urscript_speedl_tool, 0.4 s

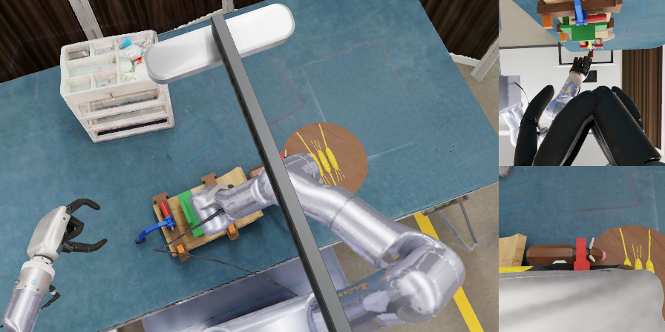R 92 1173 438, -28 76 58, 90 0 43, 16, tips -12 99 108, -31 110 139, -31 74 86, -43 74 67, -58 71 57. L -308 1067 272, 90 34 28, -28 -3 96, 65, tips 25 85 130, 44 136 145, 34 77 77, 47 83 63, 62 81 51. Camera 1262, 0 94 35, 100 0 0

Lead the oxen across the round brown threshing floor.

speedl(in_tool([0.005, 0.015, -0.008, -0.07, 0.00, -0.01]), a=5) # right
rq_move(255) # right
set_thumb([0.000, 0.000, 0.000]) # right
set_index([0.000, 0.000, 0.000]) # right
set_middle([0.000, 0.000, 0.000]) # right
set_ring([0.000, 0.000, 0.000]) # right
set_little([0.000, 0.000, 0.000]) # right
speedl(in_tool([0.000, 0.000, 0.000, 0.00, 0.00, 0.00]), a=5) # left
rq_move(72) # left
set_thumb([0.000, 0.000, 0.000]) # left
set_index([0.000, 0.000, 0.000]) # left
set_middle([0.000, 0.000, 0.000]) # left
set_ring([0.000, 0.000, 0.000]) # left
set_little([0.000, 0.000, 0.000]) # left
